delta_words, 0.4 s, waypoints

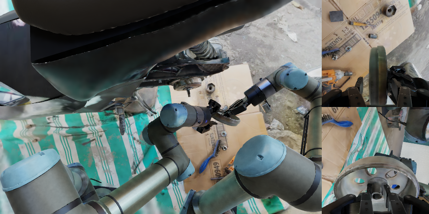R 283 925 157, -76 40 -51, -21 -90 -39, 23. L 233 883 143, 66 74 12, 35 -44 83, 52. Camera 1219, 0 98 21, 100 0 0

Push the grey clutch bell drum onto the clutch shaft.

R right 0 tipaway 0 close 23 L right 3 down 4 tipaway 1
